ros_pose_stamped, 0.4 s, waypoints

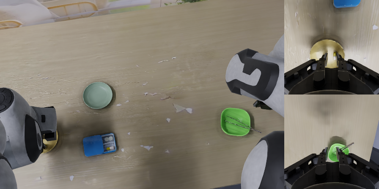R 338 -433 133, 0 0 -100, -100 -1 0, 24. L 374 228 29, 0 1 -100, -100 6 0, 24. Camera 48 -25 983, 40 -8 -91, -21 -98 0
right_pose: {position: {x: 0.3381, y: -0.4335, z: 0.1328}, orientation: {x: 0.710, y: -0.704, z: -0.001, w: 0.001}}
right_gripper: {position: 0.0241}
left_pose: {position: {x: 0.3735, y: 0.2283, z: 0.0294}, orientation: {x: -0.684, y: 0.729, z: 0.002, w: 0.002}}
left_gripper: {position: 0.0236}

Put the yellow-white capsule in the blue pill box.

right_pose: {position: {x: 0.3380, y: -0.4334, z: 0.1328}, orientation: {x: 0.710, y: -0.704, z: 0.000, w: 0.001}}
right_gripper: {position: 0.0240}
left_pose: {position: {x: 0.3728, y: 0.2280, z: 0.0247}, orientation: {x: -0.685, y: 0.729, z: 0.004, w: -0.001}}
left_gripper: {position: 0.0161}
